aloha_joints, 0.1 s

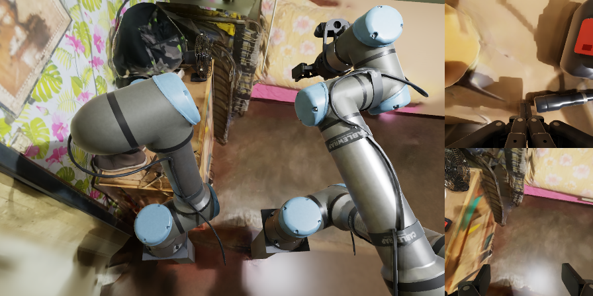R joints -72 -54 -112 -77 84 14, 375 -276 429, 48 2 -88, 3 -100 -1, 87. L joints -65 -103 -128 -42 93 32, 436 292 16, -6 1 -100, -14 -99 0, 0. Camera -169 31 988, 48 -3 -87, -5 -100 1
[-1.141, -1.804, -2.243, -0.728, 1.623, 0.564, 0.00, -1.259, -0.946, -1.952, -1.353, 1.468, 0.250, 0.99]

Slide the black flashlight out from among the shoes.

[-1.171, -1.792, -2.259, -0.716, 1.621, 0.541, 0.00, -1.259, -0.946, -1.952, -1.353, 1.468, 0.250, 0.99]
